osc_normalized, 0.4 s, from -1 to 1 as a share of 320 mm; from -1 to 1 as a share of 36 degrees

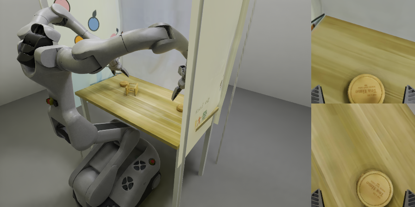R 610 -324 111, 16 28 -95, 87 -50 0, 114. L 629 263 108, 55 20 -81, 35 -94 0, 114. Camera -397 -884 766, 67 52 -53, 61 -79 1

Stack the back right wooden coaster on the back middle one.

[0.000, 0.001, -0.002, 0.000, 0.000, 0.000, -0.92, 0.000, 0.000, 0.000, 0.000, 0.000, 0.000, -0.93]
